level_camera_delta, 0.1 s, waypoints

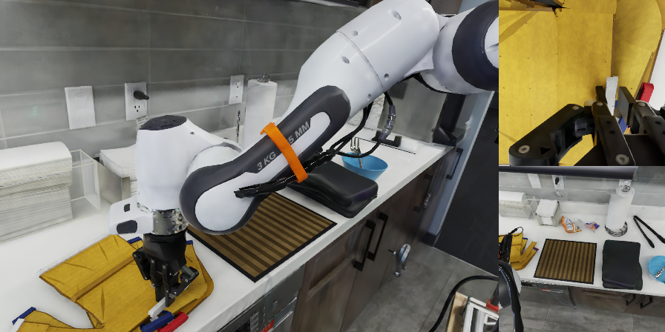R -107 501 486, 1 100 0, 89 -1 -46, 19. Camera 538, 4 41 91, 99 -11 0

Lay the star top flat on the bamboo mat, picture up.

R502505498499500501499
